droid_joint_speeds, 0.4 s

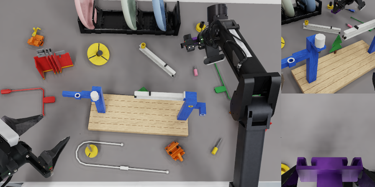R joints 3 135 118 -40 -11 168, 587 -231 56, 47 17 -87, -32 95 1, 57. L joints -8 22 46 -48 31 7, 167 189 273, 70 -60 -38, -61 -78 11, 86. Camera -5 9 853, 42 -4 -91, 0 -100 4

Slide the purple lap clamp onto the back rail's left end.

[0.00, 0.00, 0.00, 0.01, 0.00, 0.00, 0.82, 0.00, 0.00, 0.00, 0.00, 0.00, 0.00, 0.00]
